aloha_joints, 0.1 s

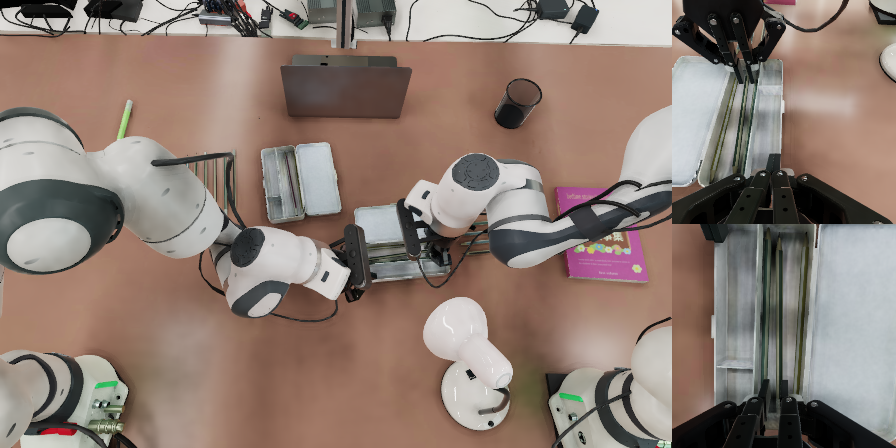R joints -33 48 69 -139 -71 133 -11, 323 -205 26, -1 1 -100, 98 20 -1, 14. L joints -37 41 -26 -134 6 208 26, 251 -66 39, 9 -66 -74, -99 -13 0, 0. Camera -23 14 965, 39 0 -92, 3 -100 1
[-0.640, 0.721, -0.454, -2.331, 0.105, 3.637, 0.447, 0.00, -0.568, 0.843, 1.204, -2.424, -1.233, 2.321, -0.191, 0.16]

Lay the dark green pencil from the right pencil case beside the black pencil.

[-0.636, 0.725, -0.453, -2.334, 0.106, 3.624, 0.446, 0.00, -0.543, 0.848, 1.171, -2.405, -1.252, 2.317, -0.169, 0.16]
